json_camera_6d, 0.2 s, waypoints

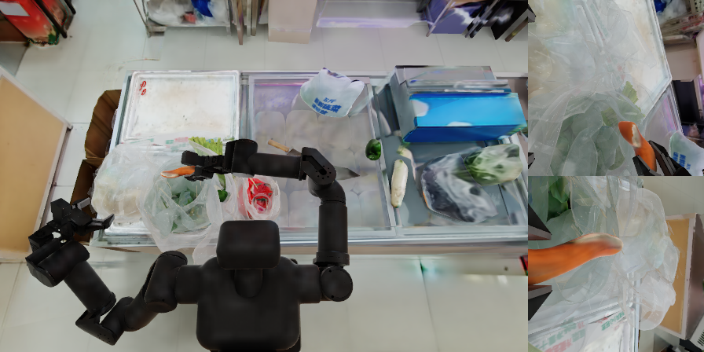R -301 -21 1076, -77 10 63, 7 -97 24, 44. L -579 110 971, 40 -45 80, 86 49 -16, 107. Camera 1267, 1 -34 -94
{"right": {"position": [-0.301, -0.021, 1.076], "rotation": [-0.631, -0.226, -0.742, 0.069, -0.969, 0.237], "gripper": 0.044}, "left": {"position": [-0.579, 0.110, 0.971], "rotation": [0.314, -0.748, -0.584, 0.860, 0.486, -0.159], "gripper": 0.107}}

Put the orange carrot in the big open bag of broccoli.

{"right": {"position": [-0.303, -0.017, 1.089], "rotation": [-0.630, -0.225, -0.743, 0.067, -0.969, 0.237], "gripper": 0.000}, "left": {"position": [-0.579, 0.110, 0.971], "rotation": [0.314, -0.748, -0.584, 0.860, 0.486, -0.159], "gripper": 0.107}}
